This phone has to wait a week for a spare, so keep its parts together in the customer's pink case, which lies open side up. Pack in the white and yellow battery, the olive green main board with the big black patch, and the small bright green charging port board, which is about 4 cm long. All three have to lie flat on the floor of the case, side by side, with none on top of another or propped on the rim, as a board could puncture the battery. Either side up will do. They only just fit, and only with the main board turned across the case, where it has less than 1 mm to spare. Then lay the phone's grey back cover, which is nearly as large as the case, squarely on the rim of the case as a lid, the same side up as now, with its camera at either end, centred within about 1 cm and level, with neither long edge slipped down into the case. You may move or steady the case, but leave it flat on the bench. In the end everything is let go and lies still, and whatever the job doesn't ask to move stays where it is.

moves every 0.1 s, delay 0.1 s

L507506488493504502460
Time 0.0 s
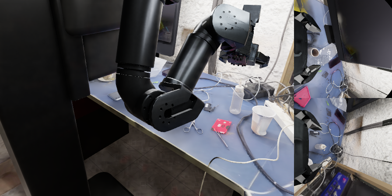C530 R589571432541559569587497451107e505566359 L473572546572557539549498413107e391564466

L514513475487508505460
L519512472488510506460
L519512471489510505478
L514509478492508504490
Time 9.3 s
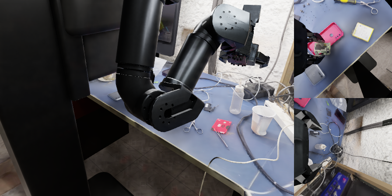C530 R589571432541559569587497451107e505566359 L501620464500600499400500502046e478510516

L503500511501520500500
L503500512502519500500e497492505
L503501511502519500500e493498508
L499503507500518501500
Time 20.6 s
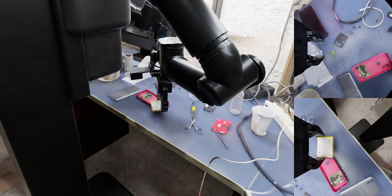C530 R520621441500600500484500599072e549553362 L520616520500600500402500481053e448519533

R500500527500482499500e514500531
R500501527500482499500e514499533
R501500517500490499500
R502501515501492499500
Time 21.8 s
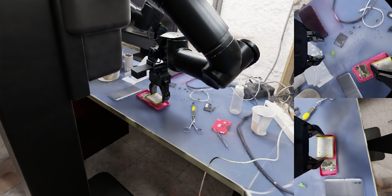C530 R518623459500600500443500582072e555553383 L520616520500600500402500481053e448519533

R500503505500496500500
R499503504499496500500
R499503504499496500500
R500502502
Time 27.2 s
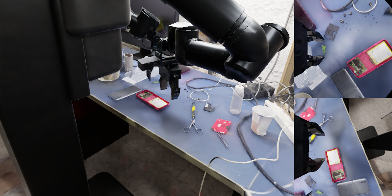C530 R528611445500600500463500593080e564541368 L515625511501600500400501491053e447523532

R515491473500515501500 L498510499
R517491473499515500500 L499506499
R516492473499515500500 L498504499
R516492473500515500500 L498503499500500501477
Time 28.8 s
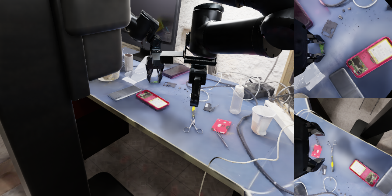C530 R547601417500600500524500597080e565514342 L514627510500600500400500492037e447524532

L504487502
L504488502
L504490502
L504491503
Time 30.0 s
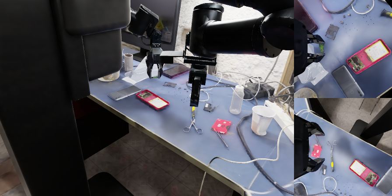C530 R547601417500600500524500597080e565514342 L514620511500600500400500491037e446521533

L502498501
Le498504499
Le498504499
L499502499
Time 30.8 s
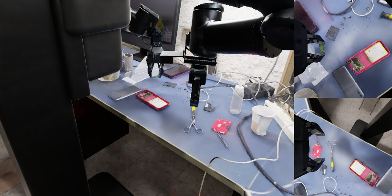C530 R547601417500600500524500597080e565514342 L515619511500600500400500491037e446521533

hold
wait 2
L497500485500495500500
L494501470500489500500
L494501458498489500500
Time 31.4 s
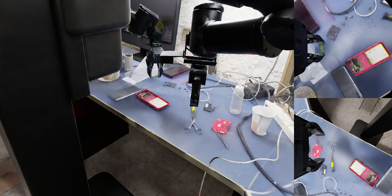C530 R547601417500600500524500597080e565514342 L514619509500600502401500484037e446523532

L494501458498490500500
L494500459499490500500
L494500459499490500500
L494501459499489500500
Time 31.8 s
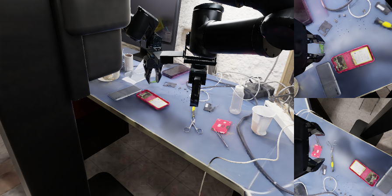C530 R547601417500600500524500597080e565514342 L511620494500600501405500468037e450530528

L494501459499489500500
L494501461498490500500
L496501473498494500500
L497502478499496500500
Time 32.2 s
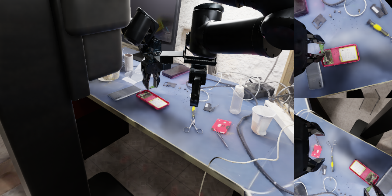C530 R547601417500600500524500597080e565514342 L509620481500600501412500453037e453539520

L498503480499495499500
L498503480499495499500
L497503484499496500500
L497502486500496501500
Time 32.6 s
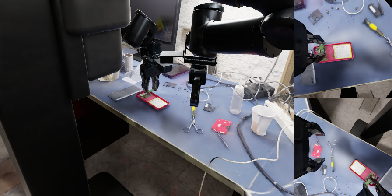C530 R547601417500600500524500597080e565514342 L509621475501600500415501448037e453546515

L495504487501496501500e483532471
L493505486500496501500e487526475
L492506486499497502500e492517482
L496504490
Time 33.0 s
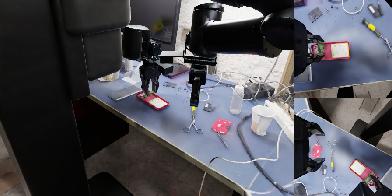C530 R547601417500600500524500597080e565514342 L508622471501600501417501444037e448555507

L500502493500499500500
L500501493500498500500
L499501494
L499501496
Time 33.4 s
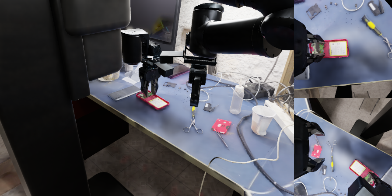C530 R547601417500600500524500597080e565514342 L507623469500600501419500442037e447557503

hold
L501499499
L501499499
L501499499
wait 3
L501503499
L502505499500501499500
L500505498
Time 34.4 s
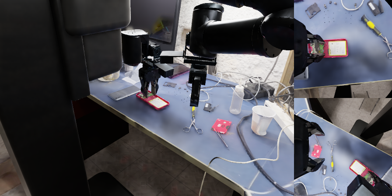C530 R547601417500600500524500597080e565514342 L508623468500600501419501442037e447558502

L498505499
L499506501
L499504501
L498504501e492506494
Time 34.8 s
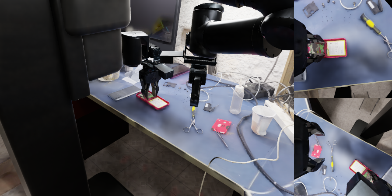C530 R547601417500600500524500597080e565514342 L508625468501600500418501442037e446559501

L498504500e491507493
L496506500
L498504501
L499502501
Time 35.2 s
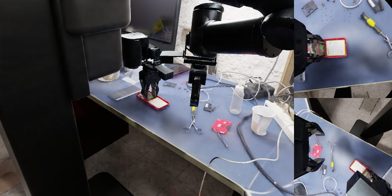C530 R547601417500600500524500597080e565514342 L508626468501600500418501442037e444561499

L498501501
L498501501
L498501501
hold
hold
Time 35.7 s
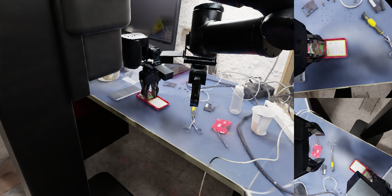C530 R547601417500600500524500597080e565514342 L508626468501600500418501442037e444561499

hold
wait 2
L500500499500501501514
L500500499500501500507
hold
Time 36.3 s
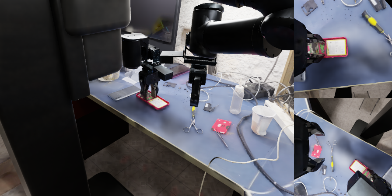C530 R547601417500600500524500597080e565514342 L507626468500600500418500443042e444561499

hold
hold
hold
L500492500
L500484500
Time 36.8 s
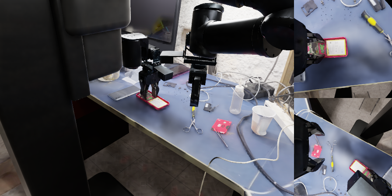C530 R547601417500600500524500597080e565514342 L507626468500600500418500443044e444561500

L497484504500509500540
L494487506500517500540
L488491508500519500536
L487494508501520500517
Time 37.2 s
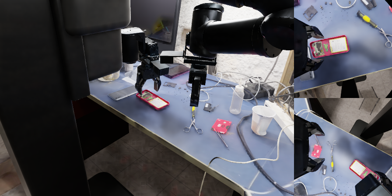C530 R547601417500600500524500597080e565514342 L505620469500600500410500456079e442557506

L485497509501520500507
L486497509500520500500
L485498510500519500500
L486499510500519499500
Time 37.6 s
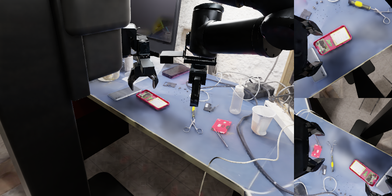C530 R547601417500600500524500597080e565514342 L499619472500600500401500485091e434553514

L485500509500519500500e487480522
L485500510501519500500e490479521
L486499511501520500500
L485500510501520500500
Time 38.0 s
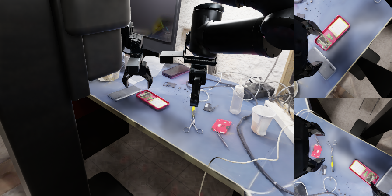C530 R547601417500600500525500597080e565514342 L493619474500600499401500514091e428546522

L486500510501519500500
L485501510501519500500
L486500510501519500500
L486500510500519500500
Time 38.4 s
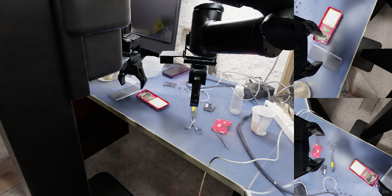C530 R547601417500600500525500597080e565514342 L488619477500600500408500539091e424539527

L492500507500511500500
L493500508501509500500
L491500505500512500500
L491500507501511500500
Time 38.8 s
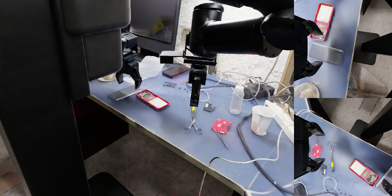C530 R547601417500600500525500597080e565514342 L483619479500600499420501559091e421534531

L496500506501506500500
L497500504500505500500
L496500504500506500500
L495501505501506500500
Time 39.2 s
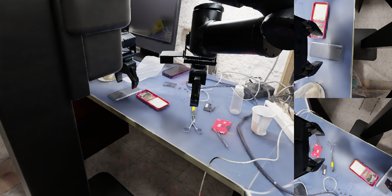C530 R547601417500600500525500597080e565514342 L481619481500600499427501568091e420531532

L495501505501506500500
L495500504500507500500
L496500505500506500500
L498500504501503500500e496500500
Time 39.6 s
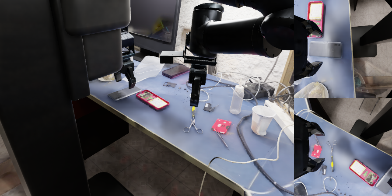C530 R547601417500600500525500597080e565514342 L479619482500600499434501575091e420529533

L499500503e497502499
hold
hold
hold
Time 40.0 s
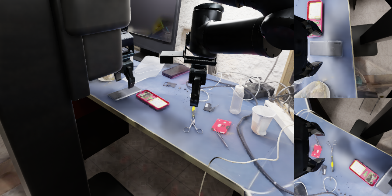C530 R547601417500600500525500597080e565514342 L478619482500600500435500576091e419529533

hold
L501512500
L501524500
L499524499
L498519499
L499512499
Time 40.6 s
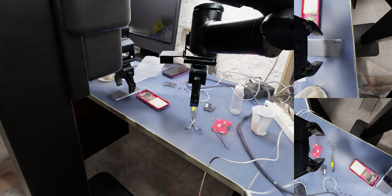C530 R547601417500600500525500597080e565514342 L479626483501600500435500576091e420531532

L498508498
L499505498
L500503498
L500502499500501500477
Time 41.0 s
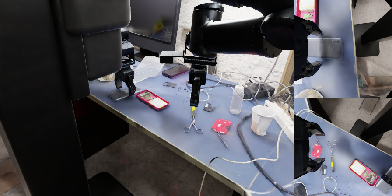C530 R547601417500600500525500597080e565514342 L478629483500600500435500576091e421533531

L500501499500501500477
L500500499500500500484
L500500499500500500494
L500500499500500500494
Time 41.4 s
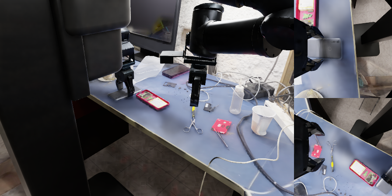C530 R547601417500600500525500597080e565514342 L478630483500600500435500576074e421533531

L500500499500500500494
L499494499500500500504
L499487500
L501476501
L503469502
L504479502
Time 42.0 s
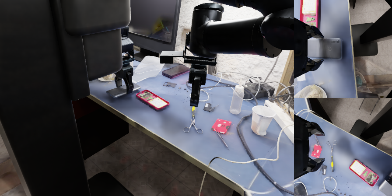C530 R547601417500600500525500597080e565514342 L478624482499600500435500576074e420531532

L503492502
L501498502
L501499501
L501499501
L501499502
L501499501
hold
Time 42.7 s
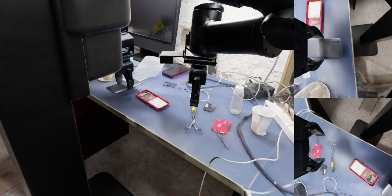C530 R547601417500600500525500597080e565514342 L478620482500600500435500576074e419530533

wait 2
L506500497500492500500
L512501494500484500500
L513502488499482500500
L512502487498482500500
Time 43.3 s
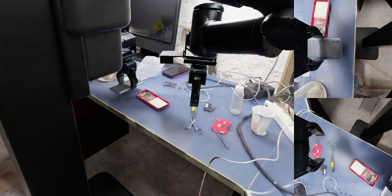C530 R547601417500600500525500597080e565514342 L482620482501600501424500565074e420532532

L512502487498482500500
L512502487499482500500
L512502487499482501500
L513502487499482500500
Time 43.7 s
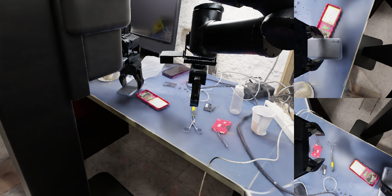C530 R547601417500600500525500597080e565514342 L487620479500600501409500541074e423539528

L514502488499482500500
L513503488499482500500
L514503489500482500500
L513503488499482500500
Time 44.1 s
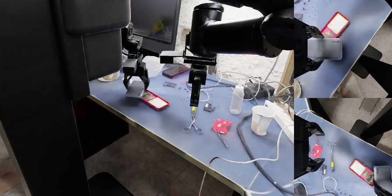C530 R547601417500600500525500597080e565514342 L493621475500600501401500515074e428546522

L513502488499482500500e512519479
L513502489500481500500
L513503488499481500500
L513503488499482500500
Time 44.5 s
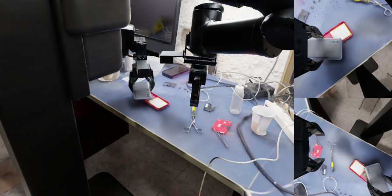C530 R547601417500600500525500597080e565514342 L499621472500600501401501486074e434553514

L514503489499482500500
L514504488499482500500
L508503492500489500500e515504488
L507503493500491501500e514503490
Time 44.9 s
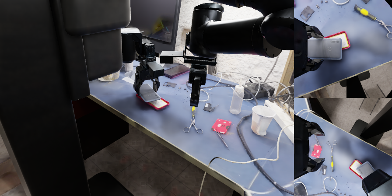C530 R547601417500600500525500597080e565514342 L504622468501600500408500462074e441558506

L508503495500489501500
L509502494500489500500
L504502496500494500500
L504503496500495500500
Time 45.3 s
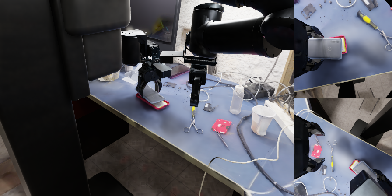C530 R547601417500600500525500597080e565514342 L507623467500600500414500449074e445559502

L504503496500494500500
L504503495500494500500
L504503496500494500500
L504504496500494500500e501506487
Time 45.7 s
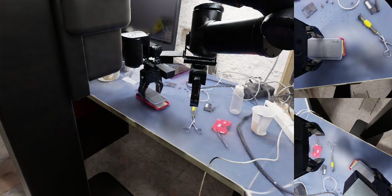C530 R547601417500600500525500597080e565514342 L509623466500600500418500443074e447560500

L504503496500494500500e500507487
L500503496499496500500
L500502498
hold
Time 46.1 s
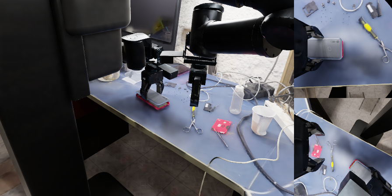C530 R547601417500600500525500597080e565514342 L510624465500600500423500437074e448562496

hold
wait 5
L500502500
L500504500
L499504500
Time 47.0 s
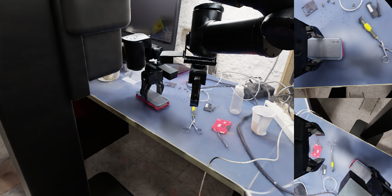C530 R547601417500600500525500597080e565514342 L510625465501600500423500437074e447562495

L499504500
L500504500
L500502500
L500501500
